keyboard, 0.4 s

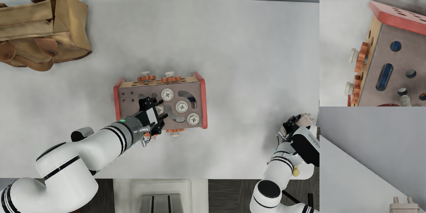R 433 797 -156, 60 70 39, 66 -15 -73, 36. L 0 654 -93, 42 90 15, -32 0 95, 31. Camera 858, 0 99 -13, 100 0 0

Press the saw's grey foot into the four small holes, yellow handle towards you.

R> x19 L> f5 s2 l1 x13
